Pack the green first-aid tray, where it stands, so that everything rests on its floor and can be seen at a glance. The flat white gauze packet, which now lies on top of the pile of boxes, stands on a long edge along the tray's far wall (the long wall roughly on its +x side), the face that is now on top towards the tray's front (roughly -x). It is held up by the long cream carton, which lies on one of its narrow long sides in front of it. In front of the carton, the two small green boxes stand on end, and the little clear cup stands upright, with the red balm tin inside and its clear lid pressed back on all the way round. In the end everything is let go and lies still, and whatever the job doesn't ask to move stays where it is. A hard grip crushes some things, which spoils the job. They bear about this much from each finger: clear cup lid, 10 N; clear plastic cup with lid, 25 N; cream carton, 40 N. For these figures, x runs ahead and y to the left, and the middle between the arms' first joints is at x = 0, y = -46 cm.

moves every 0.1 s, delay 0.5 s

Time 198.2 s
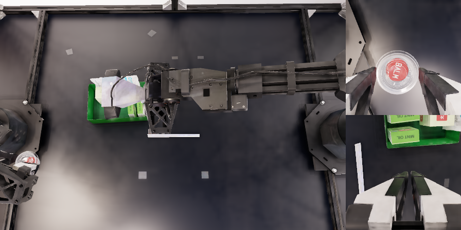C574 R488649301477596517499482598003 L421636263512594531593500463045

R531494492494500505500 L520512523501492501500
R536492492493501506500 L526515530501488501500
R525493493495501504500 L518512523501491501500
R519497495496500503500 L517512523501492501500
R516499494497500502500 L521513524501492501500
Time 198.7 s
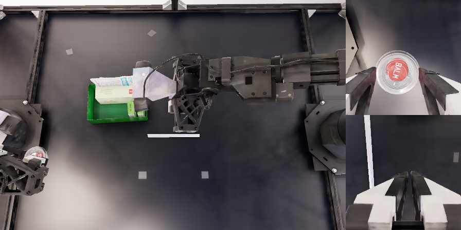C574 R501646299473596509501490600003 L426637266512595530595499468045

R517498494497500503500 L527514530501489501500
R512499495498500502500 L521509521500492500500
R506500497 L520509520500492500500
R501502497 L521508520500493500500
R500502497 L522508521500492500500
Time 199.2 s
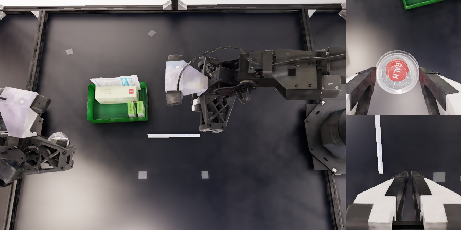C574 R512643297467594504503497600003 L434641275508595531598499479045

R500503497 L519506518500493500500
R500502497 L516505514500495499500
R500502497 L510503510500497500500
R501502498 L508502508500497500500
L508502508
